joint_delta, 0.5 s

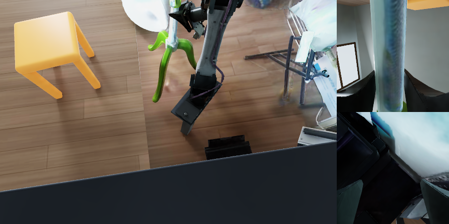R joints 19 59 76 -50 16 11, 279 -254 319, 85 1 -53, 1 -100 0, 87. L joints 119 118 61 -13 -55 115, -326 575 55, -81 -23 -54, 26 -96 2, 37. Camera 91 -3 698, -21 27 -94, 79 61 0

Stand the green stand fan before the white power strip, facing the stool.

L266428466513427494463
